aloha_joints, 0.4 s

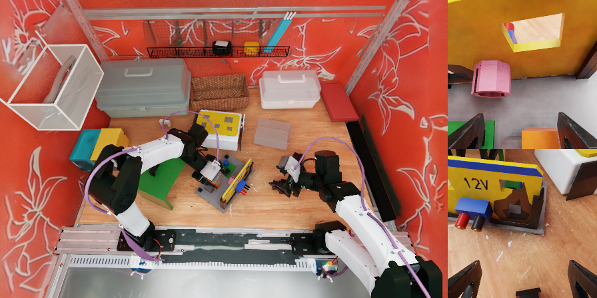R joints 10 49 23 -20 -43 -37, 207 -152 112, 38 76 -53, 90 -43 3, 69. L joints -30 98 59 -46 46 98, 204 50 75, -30 -66 -69, -81 56 -19, 55. Camera -117 12 845, 51 3 -86, 2 -100 -2
[-0.526, 1.711, 1.032, -0.798, 0.797, 1.704, 0.59, 0.166, 0.860, 0.406, -0.352, -0.749, -0.654, 0.74]

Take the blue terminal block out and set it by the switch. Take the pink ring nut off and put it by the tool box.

[-0.525, 1.668, 0.977, -0.634, 0.861, 1.712, 0.60, 0.739, 0.764, 0.317, -0.145, -0.187, -0.117, 0.75]
